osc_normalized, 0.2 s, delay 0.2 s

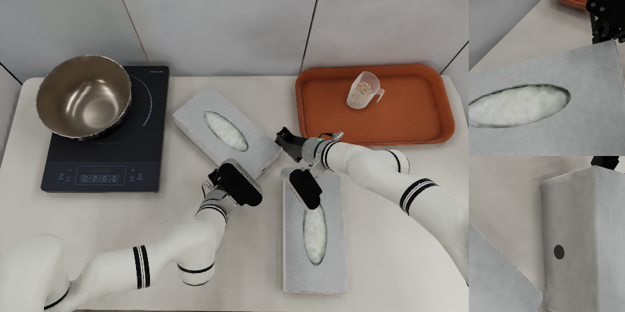R 514 -83 50, 48 43 -76, 53 55 64, 0. L 424 35 47, 63 -12 -77, -63 -66 -41, 0. Camera 158 -1 858, 37 3 -93, 1 -100 -3

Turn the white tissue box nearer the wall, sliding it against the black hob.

[-0.101, 0.061, -0.003, 0.014, 0.056, -0.085, 1.00, -0.051, 0.092, -0.002, 0.026, 0.037, -0.099, 1.00]
